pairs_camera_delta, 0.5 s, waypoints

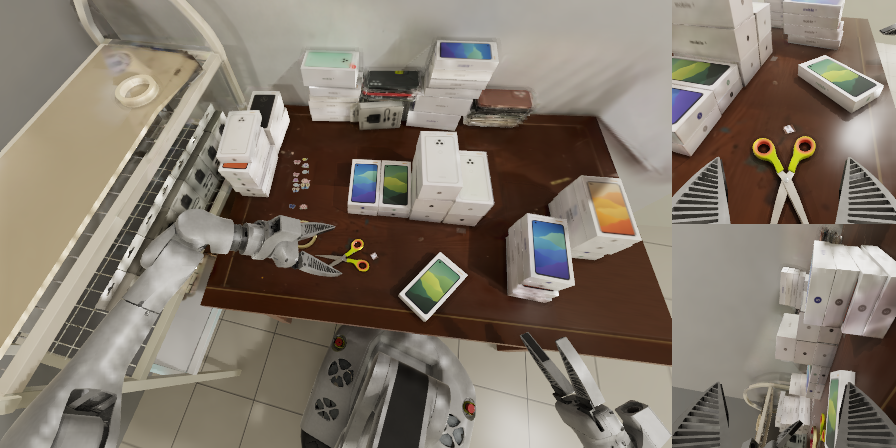R 414 234 553, -38 -86 34, 15 30 94, 119. L -7 69 727, 81 16 57, 13 89 -44, 117. Base. Camera 756, -7 -44 -90

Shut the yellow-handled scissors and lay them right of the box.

R: position x=+0 y=+0 z=+0 grip=+1 | L: position x=+63 y=+14 z=+42 rotation rx=-0.2 ry=+0.3 rz=+0.2 grip=+2 | base forward=+0 left=+0 turn_left=+0.0
